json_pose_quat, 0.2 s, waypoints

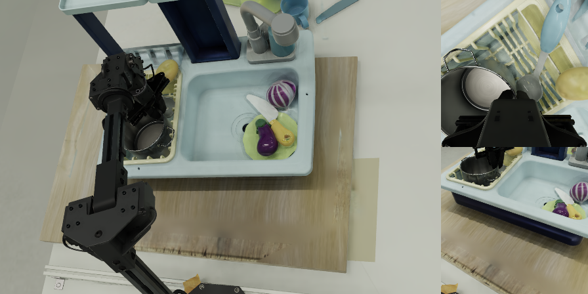R 358 123 102, 5 8 -100, 85 -52 0, 4. Camera -2 -252 814, 35 30 -88, 11 -95 -28
{"arm": {"position": [0.358, 0.123, 0.102], "rotation": [0.021, -0.872, -0.488, -0.039], "gripper": 0.004}}

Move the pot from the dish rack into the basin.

{"arm": {"position": [0.360, 0.121, 0.129], "rotation": [0.015, -0.870, -0.491, -0.044], "gripper": 0.000}}
